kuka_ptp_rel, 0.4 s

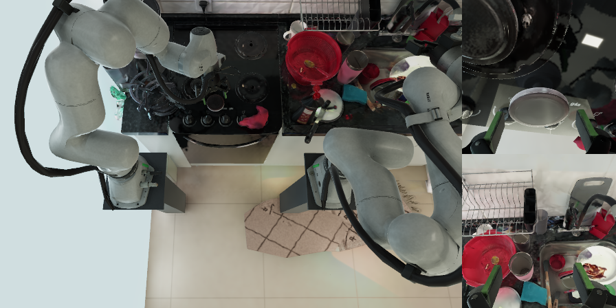R joints -7 -70 -42 -173 -11 158 -32, 352 -612 439, 84 0 -55, 0 -100 -1, 90. L joints -11 29 -28 -133 -6 147 -48, 325 70 44, -32 -11 -94, 31 -95 0, 91. Camera -249 9 1227, 27 -1 -96, 0 -100 1

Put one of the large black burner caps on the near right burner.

L: PTP_REL {A1 -0.88, A2 1.60, A3 0.66, A4 0.07, A5 0.45, A6 1.59, A7 -0.31}
